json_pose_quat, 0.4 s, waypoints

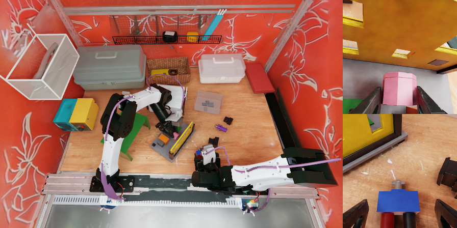R 138 -117 37, 82 21 -54, 26 -97 3, 69. L 228 22 66, -59 -49 -63, -79 51 34, 34. Camera -117 12 845, 51 3 -86, 2 -100 -2
{"right": {"position": [0.138, -0.117, 0.037], "rotation": [0.051, -0.869, -0.122, -0.477], "gripper": 0.069}, "left": {"position": [0.228, 0.022, 0.066], "rotation": [0.424, 0.493, -0.758, 0.050], "gripper": 0.034}}

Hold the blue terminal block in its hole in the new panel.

{"right": {"position": [0.144, -0.121, 0.012], "rotation": [0.043, -0.867, -0.137, -0.477], "gripper": 0.070}, "left": {"position": [0.229, 0.022, 0.066], "rotation": [0.424, 0.493, -0.758, 0.049], "gripper": 0.000}}
